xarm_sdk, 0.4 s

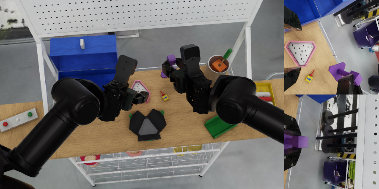R 675 -98 229, 81 15 -57, 17 -99 -2, 24. L 606 40 193, 55 -30 -78, -49 -87 -1, 74. Camera 146 60 1100, 43 -5 -90, -11 -99 0
right.set_servo_cartesian([674.6, -98.5, 228.9, -177.9, -55.2, 8.0])
right.set_gripper_position(211)
left.set_servo_cartesian([605.6, 39.8, 193.4, -179.1, -38.4, -30.0])
left.set_gripper_position(663)

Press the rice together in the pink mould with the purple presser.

right.set_servo_cartesian([644.7, -47.3, 254.8, -170.3, -57.4, 0.5])
right.set_gripper_position(94)
left.set_servo_cartesian([621.4, 95.2, 187.2, -179.4, -41.8, -29.8])
left.set_gripper_position(749)
